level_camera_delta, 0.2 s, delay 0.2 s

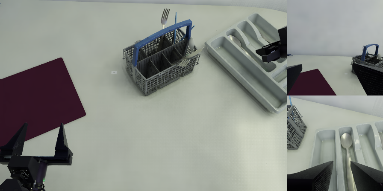R 418 715 552, -40 73 56, 85 7 52, 30. L -241 619 227, 2 3 100, 100 -4 -2, 88. Camera 833, 1 89 46, 100 -2 0

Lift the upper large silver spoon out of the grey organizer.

R501518526493496498499
